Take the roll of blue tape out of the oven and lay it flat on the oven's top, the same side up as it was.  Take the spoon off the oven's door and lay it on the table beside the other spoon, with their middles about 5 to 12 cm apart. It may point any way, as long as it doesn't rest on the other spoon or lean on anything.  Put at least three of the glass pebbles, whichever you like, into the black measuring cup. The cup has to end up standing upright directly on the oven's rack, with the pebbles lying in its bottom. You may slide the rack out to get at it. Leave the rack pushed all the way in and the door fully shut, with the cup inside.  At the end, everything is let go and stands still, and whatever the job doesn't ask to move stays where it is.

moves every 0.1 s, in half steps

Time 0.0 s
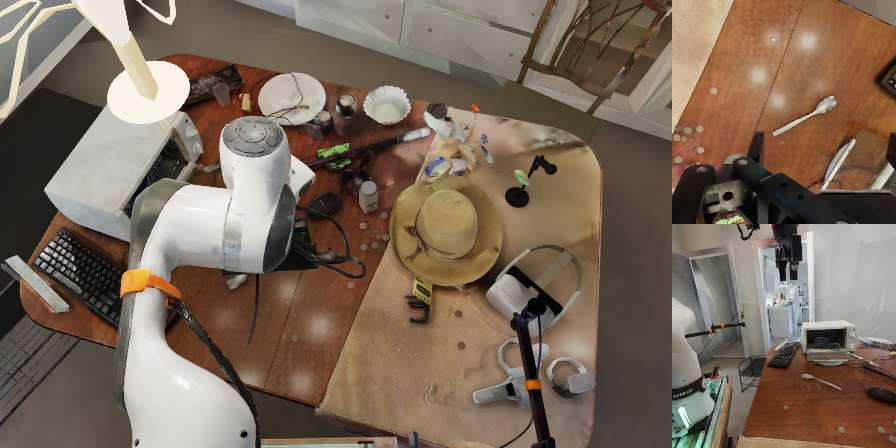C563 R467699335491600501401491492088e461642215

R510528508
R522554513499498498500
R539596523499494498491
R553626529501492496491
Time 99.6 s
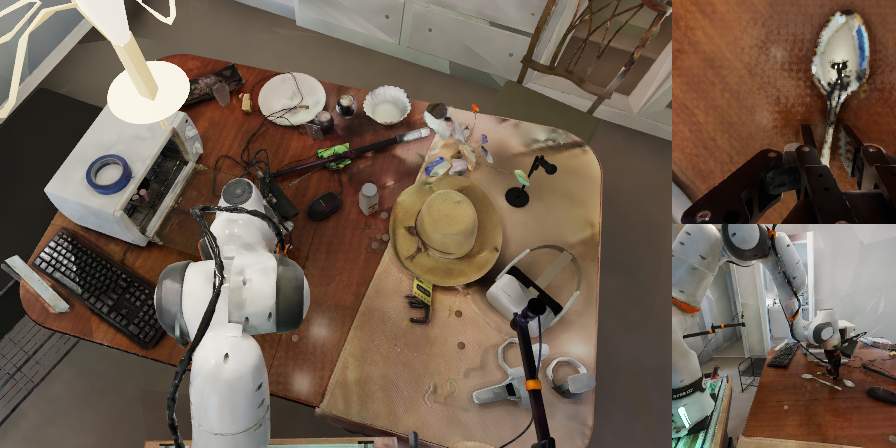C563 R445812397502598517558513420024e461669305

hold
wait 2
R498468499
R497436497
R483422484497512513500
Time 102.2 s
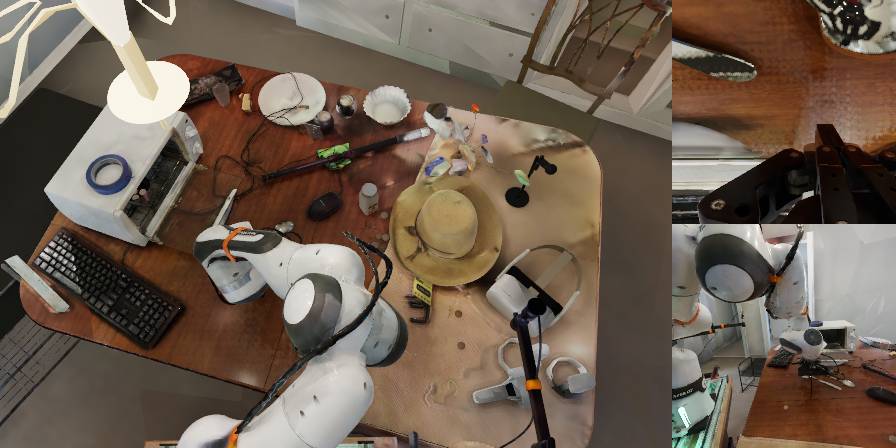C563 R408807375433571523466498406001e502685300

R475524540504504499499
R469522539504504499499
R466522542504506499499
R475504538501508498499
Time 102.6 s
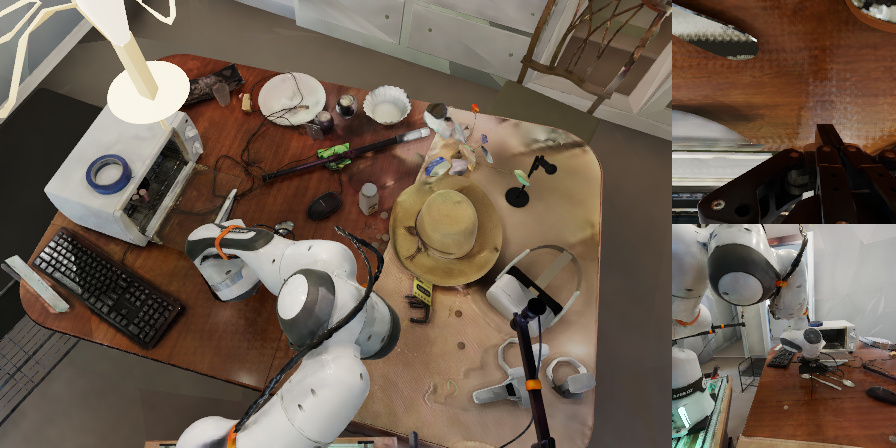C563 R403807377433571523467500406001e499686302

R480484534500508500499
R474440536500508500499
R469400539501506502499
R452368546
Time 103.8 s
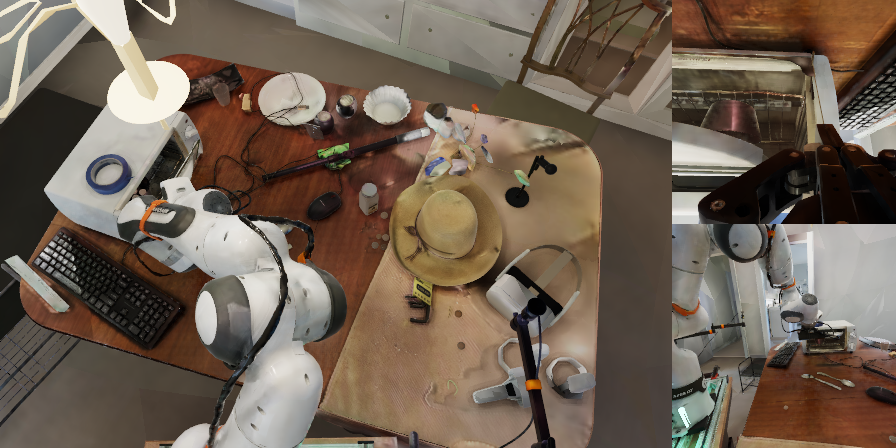C563 R378774388434571525466501406001e476665299

R440474547
R457482540
R466486536
R470488535
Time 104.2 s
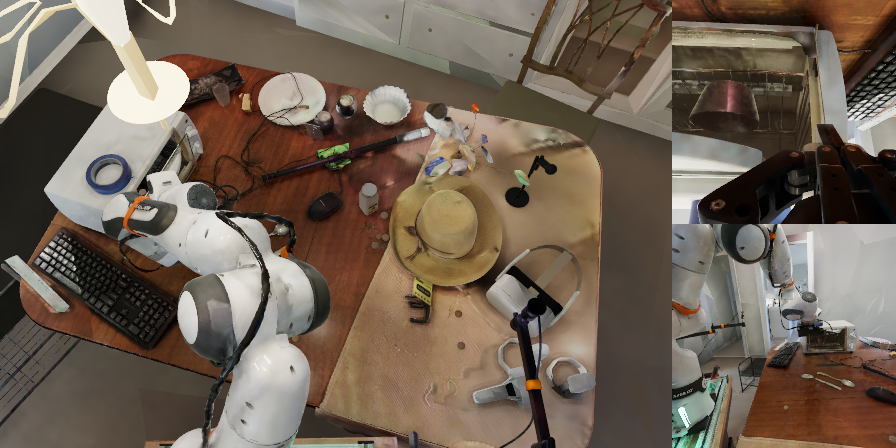C563 R372773391434571525466501406001e470665300

R470490535
R470492535
R470492535
R476494533
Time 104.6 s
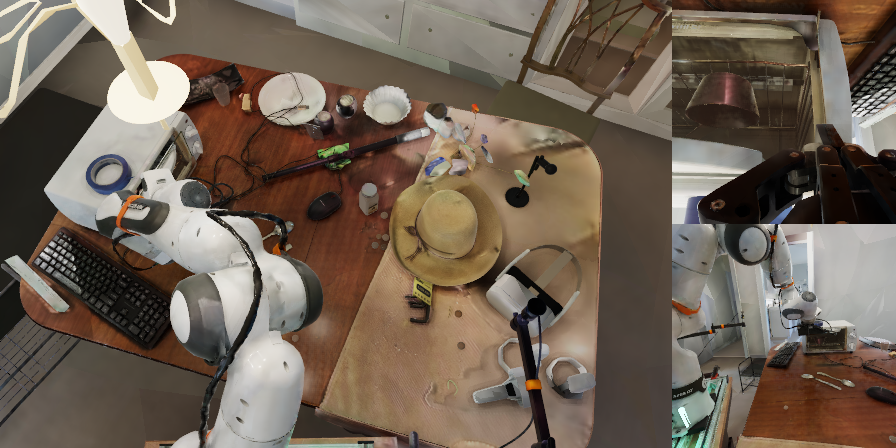C563 R368772392434571525465501406001e467665301

R479494532
R485494531
R489494528
R491494527
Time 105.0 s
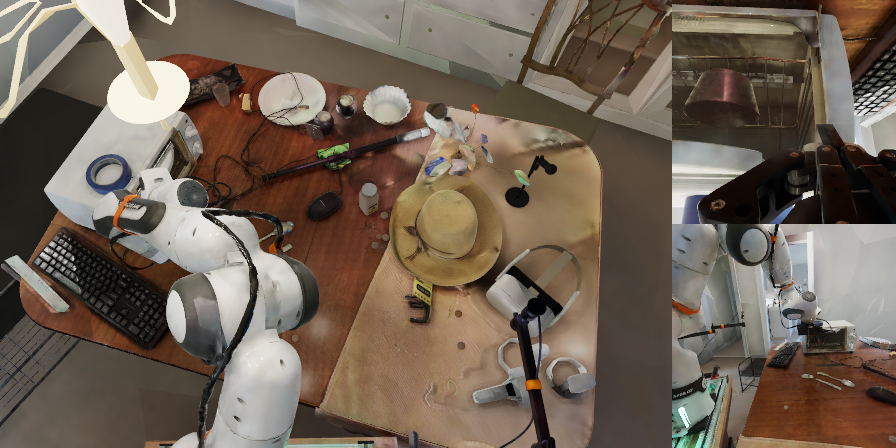C563 R367772393434571525465500406001e466666302

R491494527
R492496525
R493496520
R492496517
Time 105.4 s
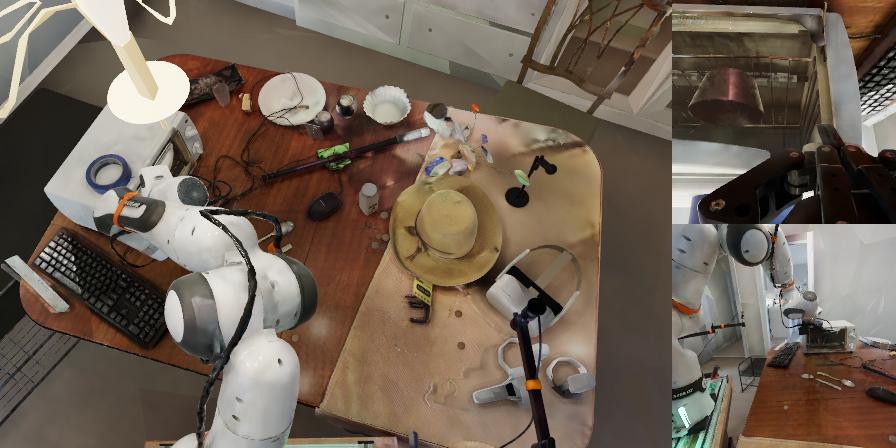C563 R367772394434571525465500406001e466666302

R492496517
R491496515
R516482506501502502517
R542468495501502502517
R574450481501502502540
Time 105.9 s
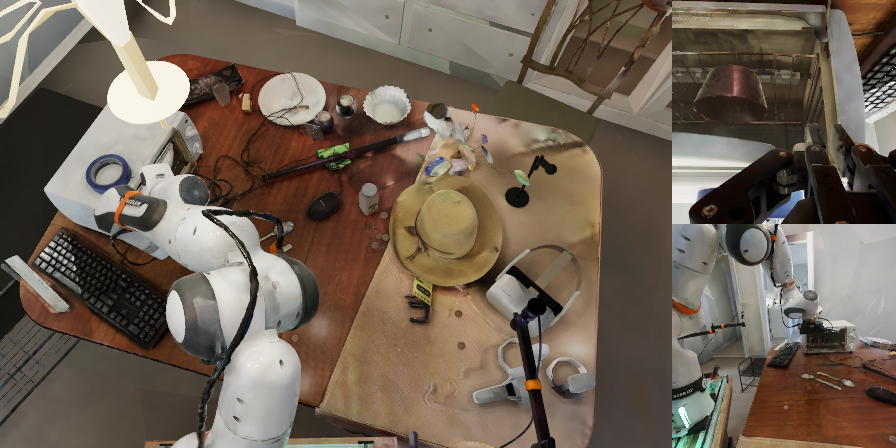C563 R368769395434570525464500407017e467665301

R602440465500502500540
R602452457499500498540
R589466454501498496540
R558486460500498494540
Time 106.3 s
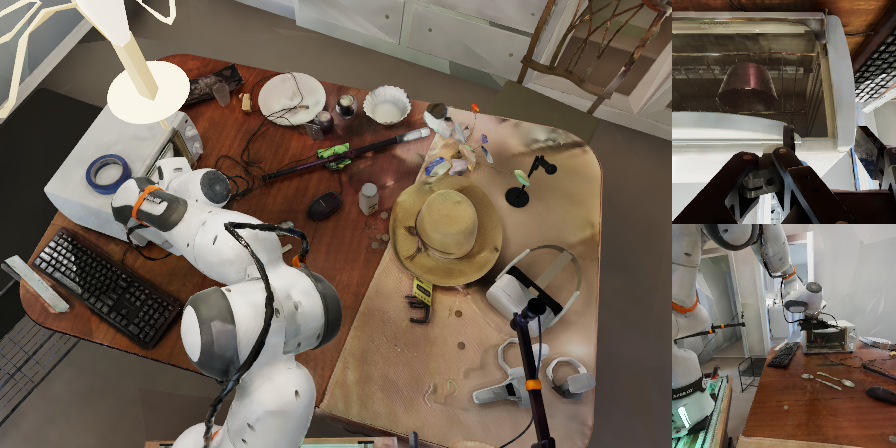C563 R380761393433570525463498407054e474659293

R533498467503498495539
R518504475503498495530
R516504481503498497521
R517502487503500497512
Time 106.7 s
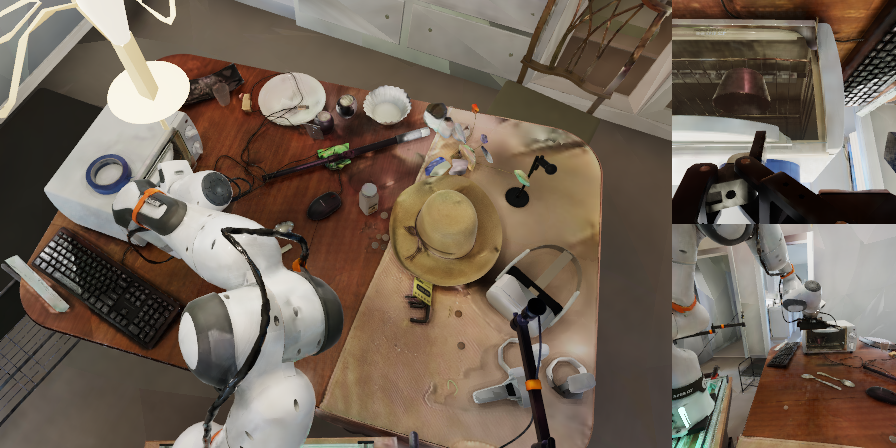C563 R381761390433570525464498407087e475657291

R518502491
R516500492
R511500495
R506500498
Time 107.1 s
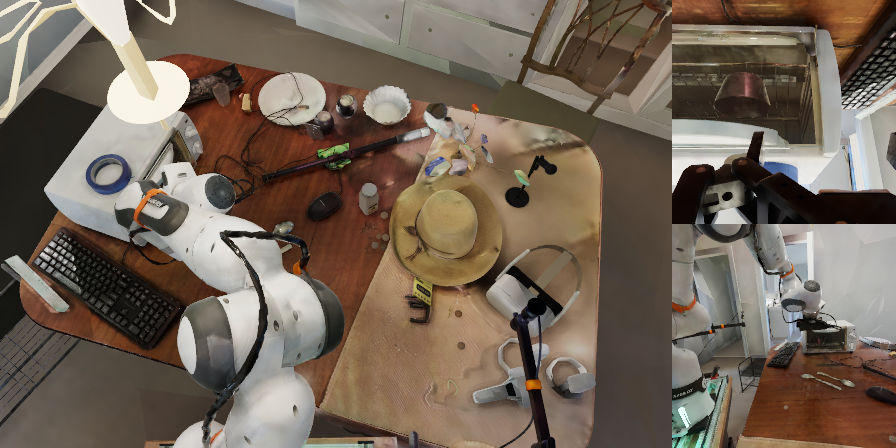C563 R383761389434571525464500407089e475656290

hold
hold
hold
hold
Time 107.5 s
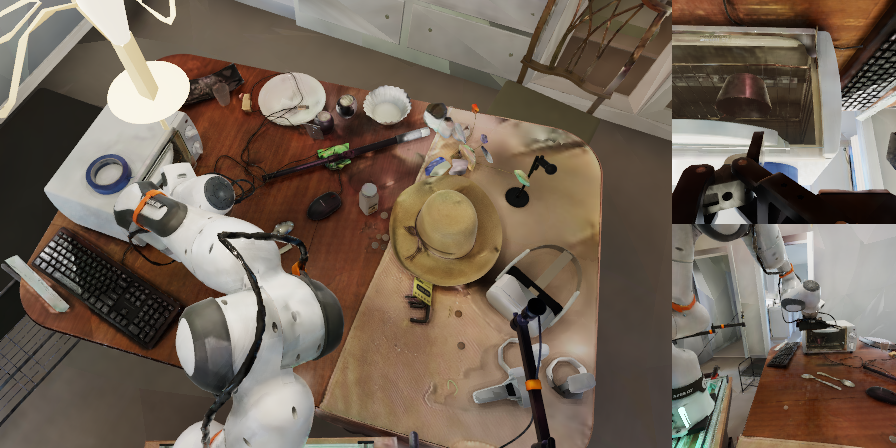C563 R384761389434571526464500407089e475656289

hold
hold
hold
hold
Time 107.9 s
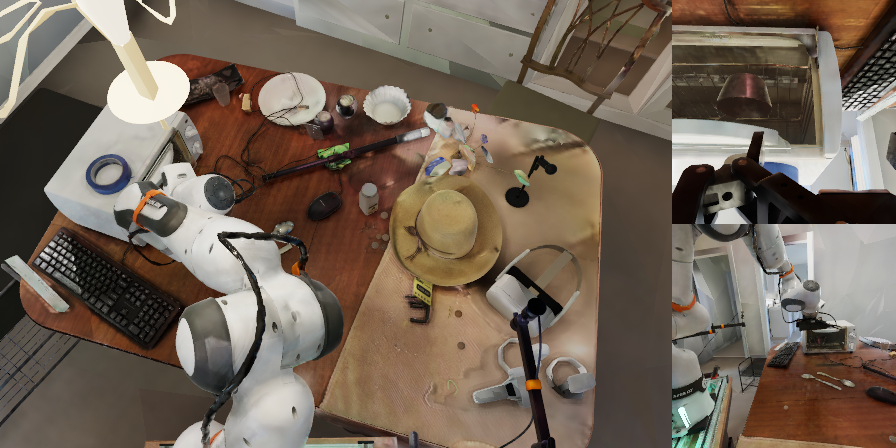C563 R384761389435571526464500407089e475656289

hold
hold
hold
hold
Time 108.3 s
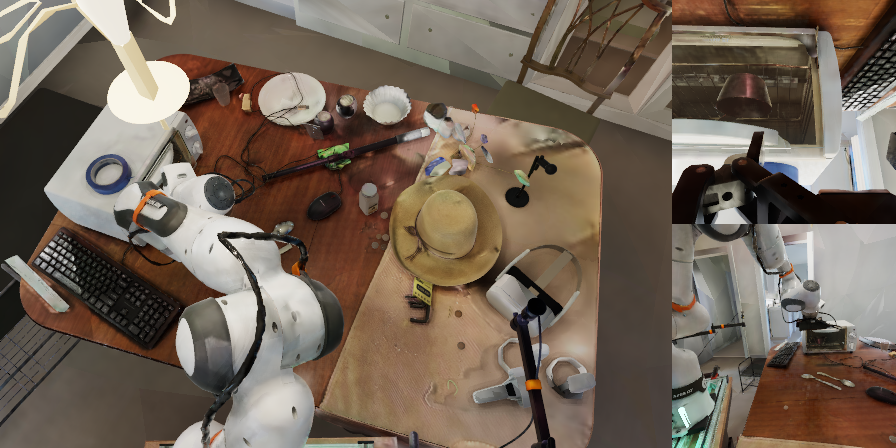C563 R384761389435571526464500407089e475656289

hold
hold
hold
hold
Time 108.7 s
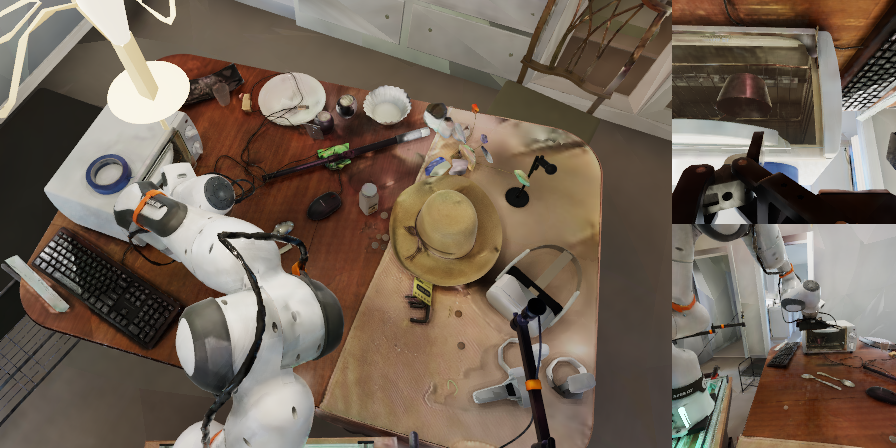C563 R384761389435571526464500407089e475656289

done
